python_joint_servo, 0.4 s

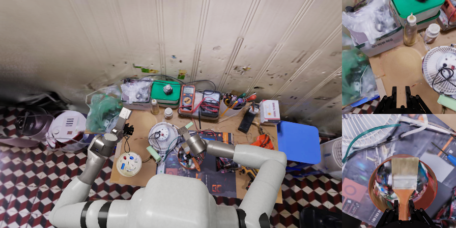R joints 61 35 -99 -102 129 45 -64, 295 -100 91, -1 0 -100, 50 -87 0, 20. L joints 7 45 9 -122 -44 63 9, 421 251 204, 60 -18 -78, -39 -92 -8, 17. Camera 49 4 1308, 38 2 -92, 5 -100 0
right.servo_j([1.058, 0.617, -1.729, -1.783, 2.258, 0.779, -1.120])
right.gripper.move(0.020)
left.servo_j([0.128, 0.777, 0.160, -2.134, -0.774, 1.093, 0.158])
left.gripper.move(0.017)

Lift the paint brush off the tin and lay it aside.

right.servo_j([1.072, 0.774, -1.779, -1.955, 2.151, 0.818, -1.059])
right.gripper.move(0.000)
left.servo_j([0.062, 0.952, 0.297, -2.081, -0.832, 1.070, 0.099])
left.gripper.move(0.016)
